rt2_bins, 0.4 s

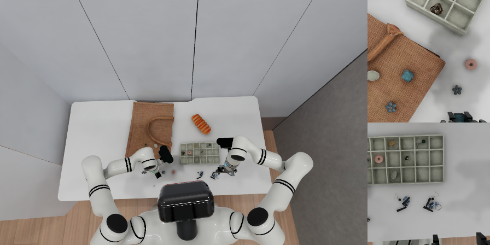R 213 -203 181, -11 0 -99, 0 -100 0, 59. L 246 151 65, 0 0 -100, -88 -47 0, 17. Camera 68 11 1303, 35 -1 -94, -4 -100 0

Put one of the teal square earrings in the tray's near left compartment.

0 128 128 128 128 128 128 0 142 93 128 128 128 128 255
